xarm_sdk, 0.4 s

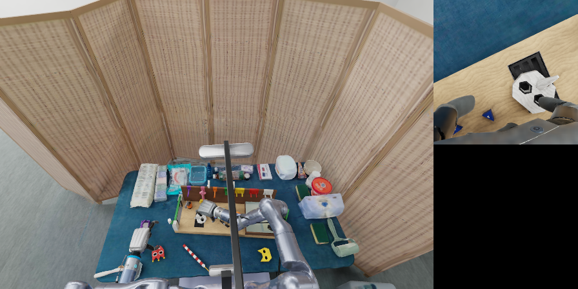R 413 81 98, -17 7 -98, 53 85 -3, 77, tips -16 82 135, -22 149 134, -28 81 85, -45 82 78, -63 85 73. L 293 327 190, 36 -59 -72, 92 8 39, 103, tips 0 66 143, 9 159 146, 16 84 79, 34 90 74, 51 88 66. Camera -105 22 1252, 69 -2 -73, -5 -100 -2
right.set_servo_cartesian([413.3, 80.6, 98.0, -178.3, -10.7, 147.9])
right.set_gripper_position(622)
right.move_thumb(-16.2, 82.2, 135.5)
right.move_index(-22.3, 149.4, 134.1)
right.move_middle(-28.1, 81.5, 85.3)
right.move_ring(-45.0, 82.3, 77.5)
right.move_little(-63.1, 85.1, 72.5)
left.set_servo_cartesian([293.4, 326.9, 190.5, 151.3, 34.9, 77.8])
left.set_gripper_position(849)
left.move_thumb(0.3, 65.6, 143.5)
left.move_index(8.9, 159.0, 146.5)
left.move_middle(16.2, 84.1, 79.2)
left.move_ring(34.1, 89.5, 73.6)
left.move_little(51.4, 87.7, 66.4)

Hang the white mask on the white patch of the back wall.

right.set_servo_cartesian([425.9, 106.6, 86.7, -179.2, -11.8, 145.8])
right.set_gripper_position(681)
right.move_thumb(-16.1, 82.8, 135.1)
right.move_index(-22.4, 148.8, 134.3)
left.set_gripper_position(850)
left.move_thumb(0.4, 65.5, 143.5)
